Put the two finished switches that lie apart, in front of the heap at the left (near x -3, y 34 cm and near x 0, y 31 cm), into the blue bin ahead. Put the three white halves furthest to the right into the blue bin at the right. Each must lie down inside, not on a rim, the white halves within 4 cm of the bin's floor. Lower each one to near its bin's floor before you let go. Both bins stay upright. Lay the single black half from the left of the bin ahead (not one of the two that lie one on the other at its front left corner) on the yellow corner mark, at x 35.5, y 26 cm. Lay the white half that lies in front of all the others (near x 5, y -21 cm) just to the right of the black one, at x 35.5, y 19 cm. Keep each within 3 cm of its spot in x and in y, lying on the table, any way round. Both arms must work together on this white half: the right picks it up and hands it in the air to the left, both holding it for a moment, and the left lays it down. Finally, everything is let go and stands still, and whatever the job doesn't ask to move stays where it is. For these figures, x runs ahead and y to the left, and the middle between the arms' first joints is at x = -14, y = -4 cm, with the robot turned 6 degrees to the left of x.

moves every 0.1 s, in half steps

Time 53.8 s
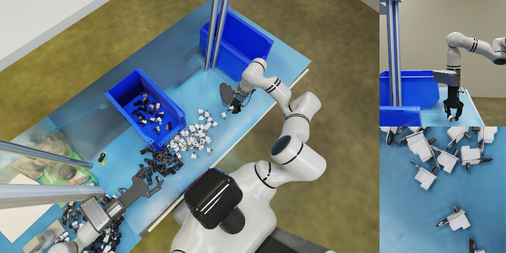C572 R558719350498600501486498599032e600650317 L473667263572514568569500427062e440649161

R528450535514528515490
R541462535513532516490
R540464537513530516490
R541462538513530516490
R540460540514530517490
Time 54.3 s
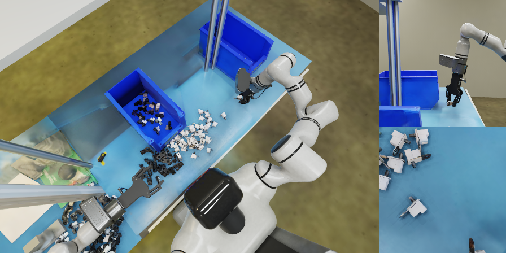C572 R567708359485598515514487598032e610648310 L473667263572514568569500427062e440649161

R543458545514532517490
R546456545513532516490
R544458543513530516490
R539462541514530517490
R535466536514532517490
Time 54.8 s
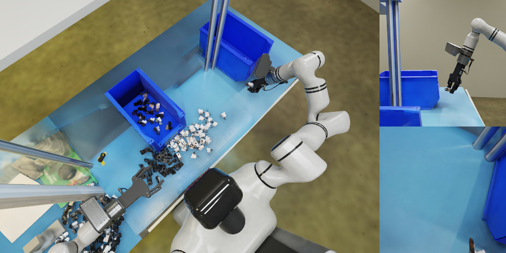C572 R578697371477592533544480588032e616647303 L473667263572514568569500427062e440649161

R532468533514532517490
R532468533514530517490
R535466536514530517490
R537464537514530517490
R537464537514530517490
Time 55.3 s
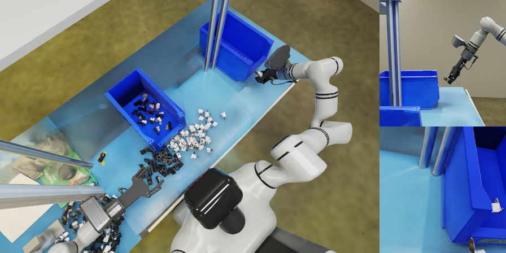C572 R586688380474582550569479569032e618650297 L473667263572514568569500427062e440649161

R534468534511528515490
R532470530510524513490
R518482518506514508490
R508494507
hold
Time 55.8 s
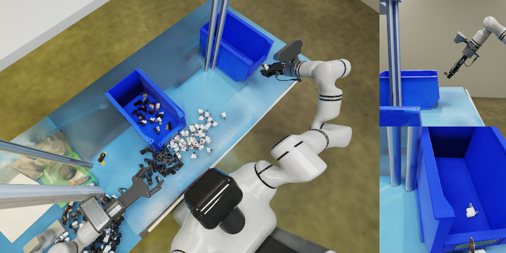C572 R591684384476578558579482558032e618651295 L473667263572514568569500427062e440649161

hold
hold
R501498508e499502502
R500500524503502503490e492504509
R498504548508502507490e483508520
R495510567508504509490e474512530
